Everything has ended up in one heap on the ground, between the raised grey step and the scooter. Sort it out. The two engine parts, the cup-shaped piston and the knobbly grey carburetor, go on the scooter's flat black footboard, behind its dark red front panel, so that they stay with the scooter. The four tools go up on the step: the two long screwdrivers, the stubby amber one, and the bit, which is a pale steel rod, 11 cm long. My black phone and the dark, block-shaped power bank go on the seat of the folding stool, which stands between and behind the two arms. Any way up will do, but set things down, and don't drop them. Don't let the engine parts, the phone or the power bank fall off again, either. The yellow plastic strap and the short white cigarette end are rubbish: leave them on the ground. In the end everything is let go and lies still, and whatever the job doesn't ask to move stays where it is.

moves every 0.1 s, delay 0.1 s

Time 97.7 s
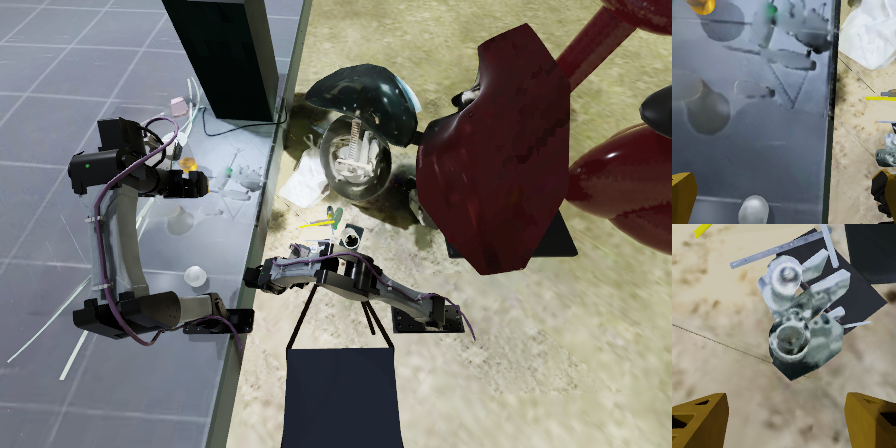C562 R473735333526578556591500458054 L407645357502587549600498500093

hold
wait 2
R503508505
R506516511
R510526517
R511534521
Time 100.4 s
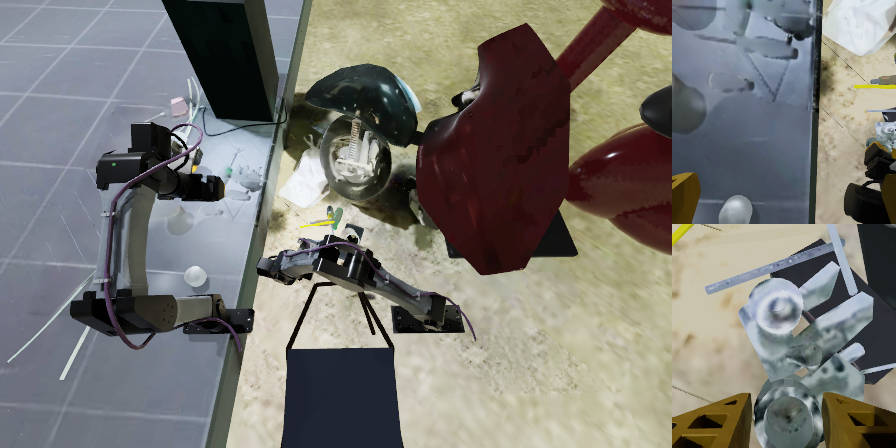C562 R478746343527577557591500458031 L417653359504590543600496497086

R505474498 L528527518497494499495
R508459499498499501490 L527528518497493499500
R511446499 L526527518497493499500
R513435504500495502490 L527528518497493499500
R515425509503492503490 L528527518498493499500
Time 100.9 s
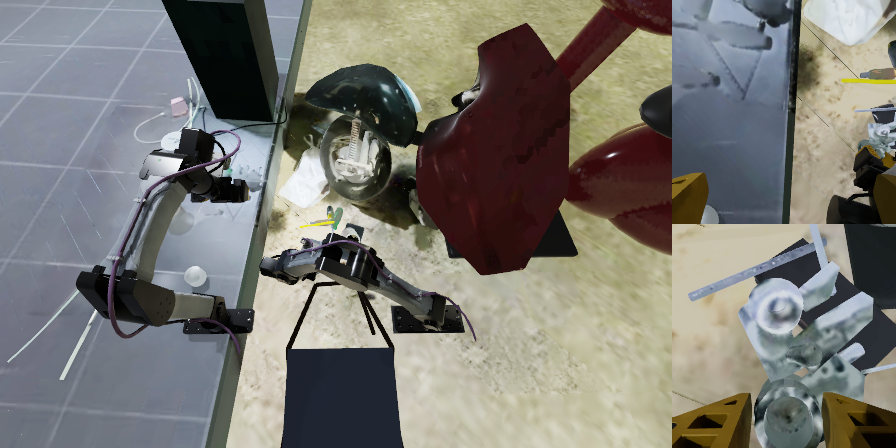C562 R482743342527580554591497459031 L430665364505593536600495498081

R520422512505490502490 L528528517498493499500
R518425516507489504490 L528528517497493499492
R515430517508488506490 L528529517497493499492
R515432517509488506490 L529529517497493499495
R505443515509491506490 L519520512499494499500
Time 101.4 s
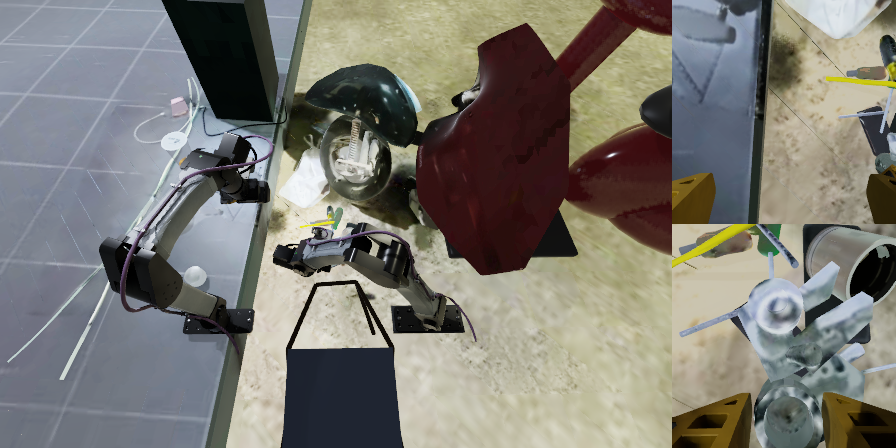C562 R495726343523580555595493471031 L442677369506595530600494502074

R504443516509491507490 L519520512499494499495
R507442516510490507490 L521522513498495500500
R516437516510489507490 L527528514496495500500
R509443516509492508490 L522521511497496500500
R506442517510492509490 L522516514499496499500
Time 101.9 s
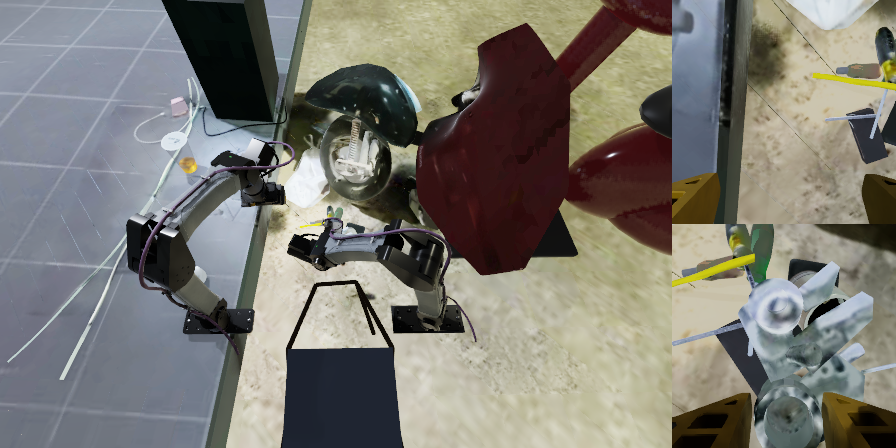C562 R503716345518580558598492480031 L451687371505597524600494504069

R507443515510491509490 L525512517501495498500
R515440514509490508490 L531518520499496498500
R508446513509492509490 L525515515499497498500
R507444514509491509490 L524516514499496498492
R509446512508490508490 L526516514498496497492
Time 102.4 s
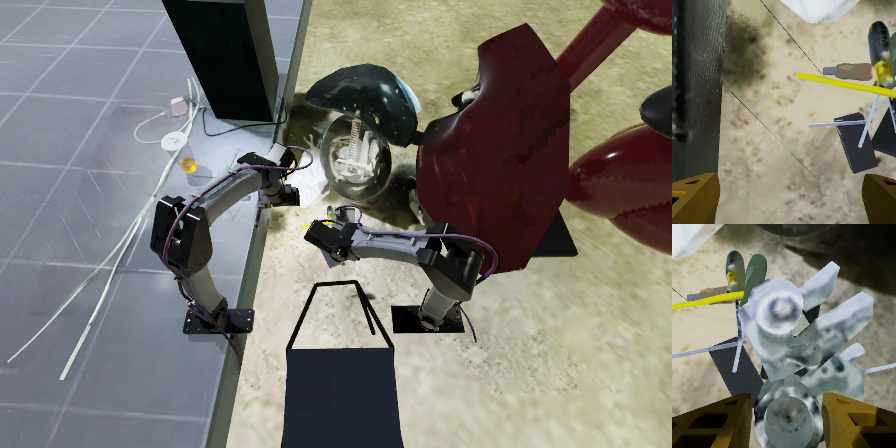C562 R511704349511578562599494490031 L459696375505598520600494506067

R515442512508489509490 L534520517498496497495
R509447511508492509490 L528516512498497497500
R509446510509491509490 L527517510497497497495
R511448508507489508490 L529518511496497497500
R518444509507488508490 L535522515496497496500
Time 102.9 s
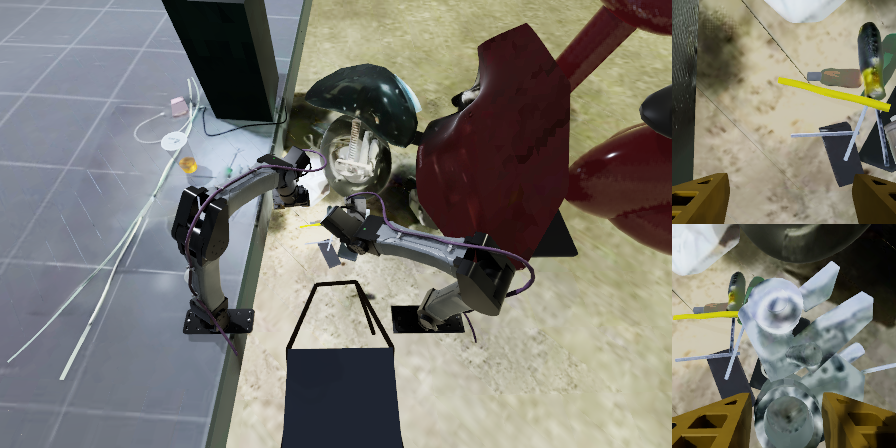C562 R519693352503577563600496500031 L469704381505598518599493509057

R512450507508491508490 L538529511494497497500
R502460504508493508490 L538530509493497497500
R493472501506494507490 L538528510493497496500
R491476501506496508490 L535528508492497496492
R490475502507497509490 L533529506492497497492
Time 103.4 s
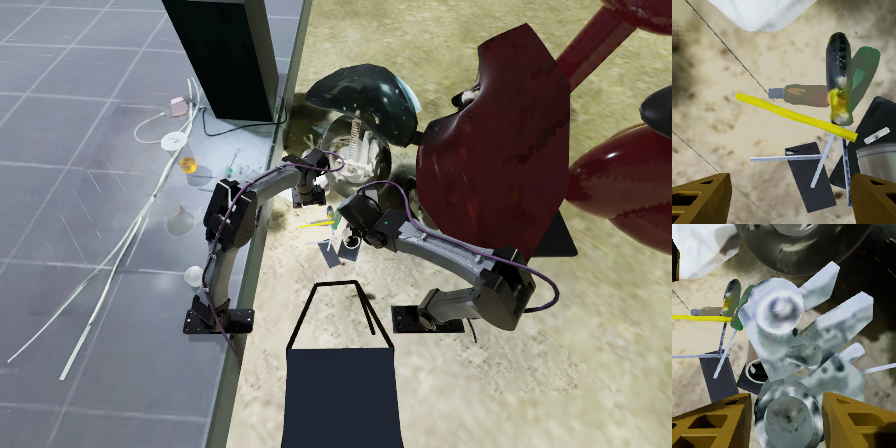C562 R524686354500577564600495507031 L483716388508599514599491511053

R490474503507498509490 L530529503491497498500
R491474504507499509490 L521523496491497499500
R492476504507500509490 L513522491491498500500
R492481505506500507490 L507521490492498501500
R492487505504500505490 L507521492493498501500
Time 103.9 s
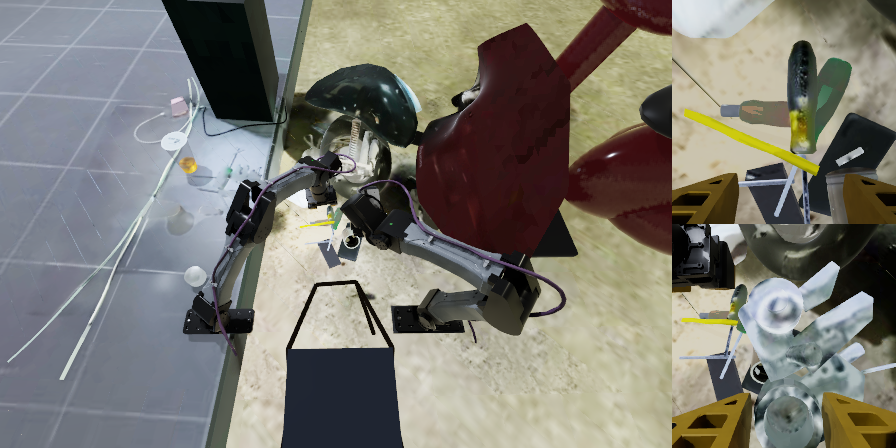C562 R524682353496575566600499508031 L492725392511599512598488512049

R493491505503500504490 L506521492493498501500
R494493505502500503490 L506518492493498501500
R495493504502500503490 L506515493494499500500
R496495503 L506513493494499500500
R497498502 L505513492494499500500
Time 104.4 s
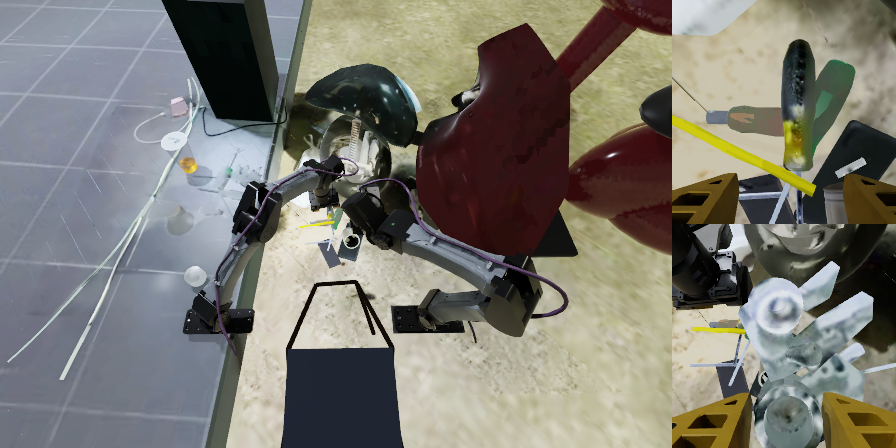C562 R523680354493573568600502508031 L494730392510599510598489514049

L505513492494499500500
L504513491494499501500
L503511491494499501500
L503508491495499501500
L501507490494499501500
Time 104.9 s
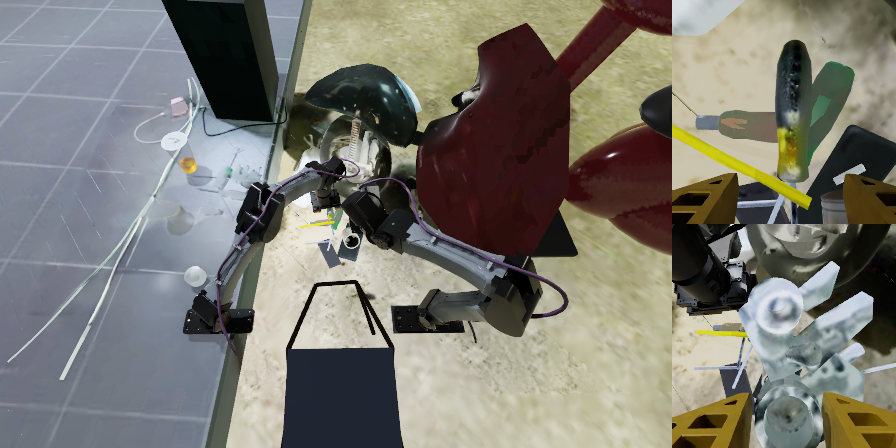C562 R522680355493573568600502508031 L495732393510599509598488514049

L500506490494499501500
L500506490494499501500
L500507490494499501500
L499506490495499501500
L499504491496500501500
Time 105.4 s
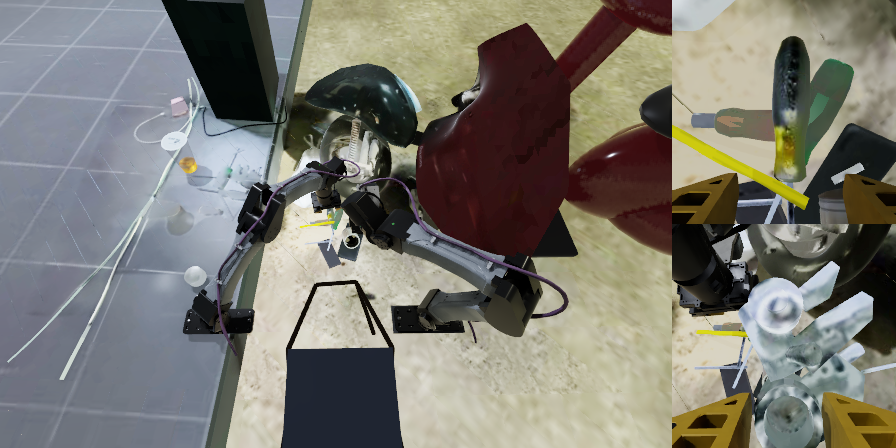C562 R522680355493573568600503508031 L496734392510599507598489515049

L499501495
L499501497
hold
hold
hold
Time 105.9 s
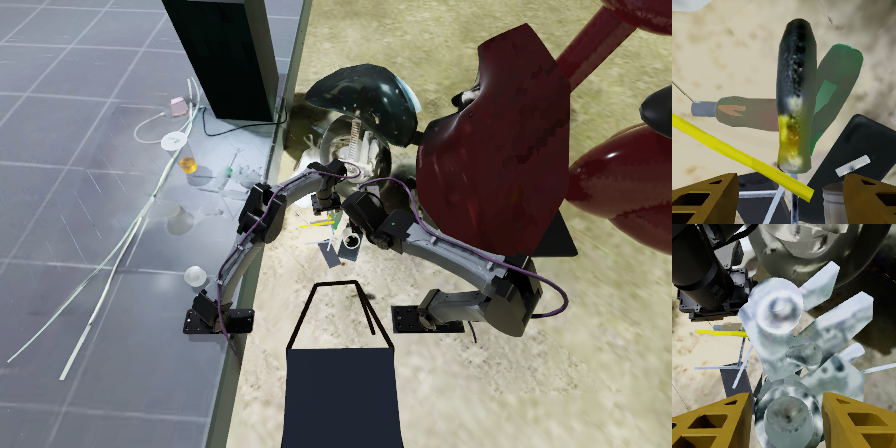C562 R522680355493573568600503508031 L496734390510599505598490515049

R509488503505499500490 L501508501
R518476506509497501490 L503515501
R522470507512496501490 L504519502
R529463507515496501490 L506521503
R531466505516495499490 L509519507503500498500
R532472503516494497490 L511517510504500497500
